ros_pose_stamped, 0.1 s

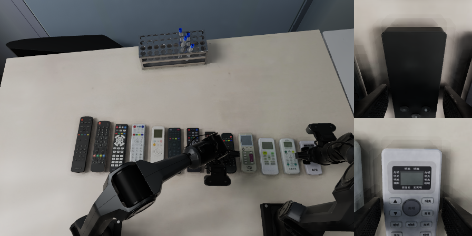R 196 -436 19, 17 -2 -99, -7 -100 1, 64. L 229 -94 15, 21 -1 -98, 9 100 1, 50. Camera 5 12 886, 40 0 -92, -7 -100 -4
right_pose: {position: {x: 0.1955, y: -0.4360, z: 0.0191}, orientation: {x: 0.996, y: -0.033, z: 0.085, w: 0.006}}
right_gripper: {position: 0.0636}
left_pose: {position: {x: 0.2287, y: -0.0938, z: 0.0145}, orientation: {x: 0.044, y: 0.993, z: 0.000, w: 0.105}}
left_gripper: {position: 0.0500}

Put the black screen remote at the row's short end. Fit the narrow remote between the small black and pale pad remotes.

right_pose: {position: {x: 0.1974, y: -0.4349, z: 0.0288}, orientation: {x: 0.996, y: -0.037, z: 0.084, w: 0.002}}
right_gripper: {position: 0.0639}
left_pose: {position: {x: 0.2287, y: -0.0939, z: 0.0298}, orientation: {x: 0.041, y: 0.993, z: -0.003, w: 0.107}}
left_gripper: {position: 0.0544}
